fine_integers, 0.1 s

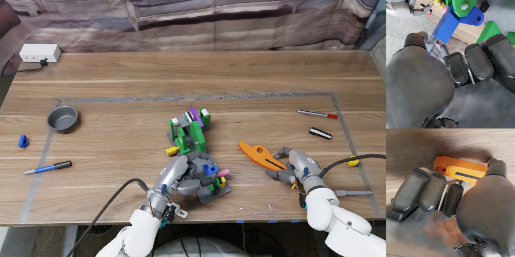R 485 -245 9, 30 40 -87, -81 59 -1, 54, tips -49 -129 237, -46 -196 238, -14 -141 137, 7 -140 130, 21 -146 122. L 422 -35 115, 16 -87 -46, 98 19 -1, 30, tips -60 150 219, -60 189 219, -25 149 131, -6 151 126, 10 156 118. Camera 37 28 877, 57 -1 -82, -3 -100 0
48488,-24513,902,-11993,23660,3131,5414,-4861,-12946,23736,-4632,-19648,23769,-1359,-14108,13677,700,-13977,13019,2083,-14629,12204,42174,-3460,11544,13738,16720,-8531,3004,-5987,15043,21912,-5961,18891,21931,-2488,14939,13056,-584,15086,12567,1022,15590,11812

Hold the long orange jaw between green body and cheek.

48504,-24372,931,-12006,23651,3125,1543,-4399,-13929,23632,-4252,-18675,23670,-1361,-14111,13672,698,-13981,13014,2084,-14625,12208,42170,-3479,11541,13739,16718,-8534,3255,-5955,15104,21895,-5941,18840,21919,-2488,14939,13056,-584,15086,12566,1022,15590,11812
